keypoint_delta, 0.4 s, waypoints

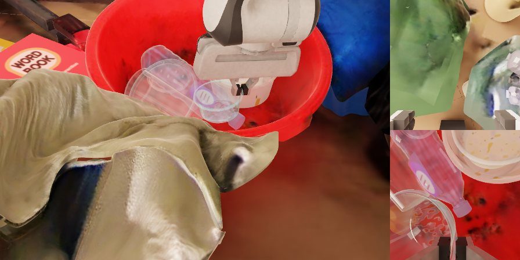R 94 630 804, -12 99 -7, 96 14 26, 5. L -397 317 -293, -2 100 4, 51 -3 86, 77. Camera 781, 0 68 74, 100 -1 0

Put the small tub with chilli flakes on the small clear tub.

R511443519508502520501499504 L500500500502500504498500496
